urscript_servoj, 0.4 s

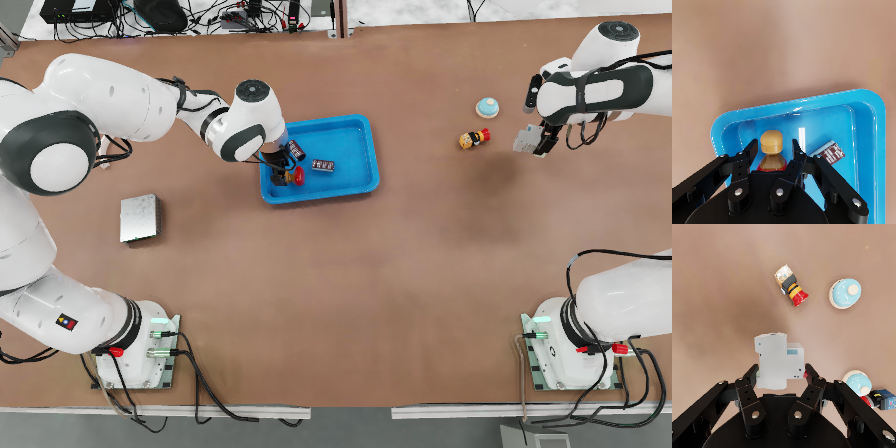R joints 5 2 -5 -143 0 145 -68, 467 -516 106, 0 0 -100, 94 -34 0, 77. L joints -27 25 -13 -127 11 151 -133, 430 177 30, 1 -1 -100, 100 -5 1, 60. Camera -144 -28 1029, 38 5 -92, 0 -100 -6
servoj([0.0926, 0.0306, -0.0795, -2.5018, -0.0034, 2.5284, -1.1937]) # right
rq_move(31) # right
servoj([-0.4689, 0.4293, -0.2182, -2.2081, 0.1837, 2.6335, -2.3285]) # left
rq_move(82) # left

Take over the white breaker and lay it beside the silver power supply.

servoj([0.1010, -0.0015, -0.0710, -2.4941, -0.0077, 2.4889, -1.1726]) # right
rq_move(148) # right
servoj([-0.4209, 0.2429, -0.2714, -2.2431, 0.0690, 2.4937, -2.2344]) # left
rq_move(81) # left
